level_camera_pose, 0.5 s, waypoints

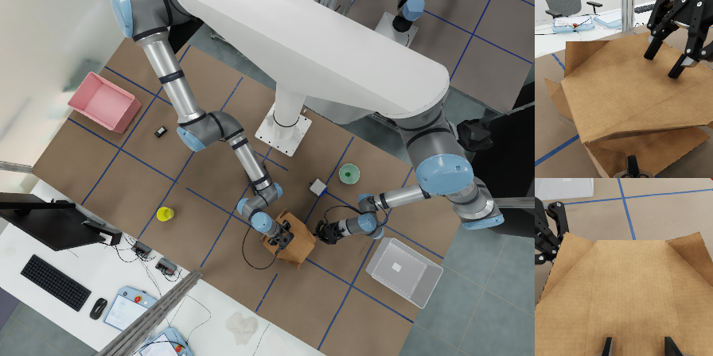R 90 1208 -161, 38 87 -32, -64 0 -77, 59. L 251 1239 -158, -66 70 -26, -37 1 93, 0. Camera 1362, 0 99 12, 100 0 0
R523802210538587468436500423059 L563810211434570474463501593000

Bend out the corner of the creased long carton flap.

R523802210538587468436500423060 L567795212434564460448500586000
